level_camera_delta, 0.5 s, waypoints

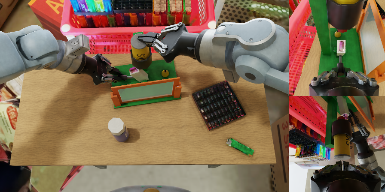R -34 583 360, -75 50 43, -50 0 -87, 4. L -105 800 352, 58 81 8, 15 -1 -99, 16. Camera 1364, -4 94 34, 100 4 0

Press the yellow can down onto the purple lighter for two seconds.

R500500500500500500499 L510483501497501526497
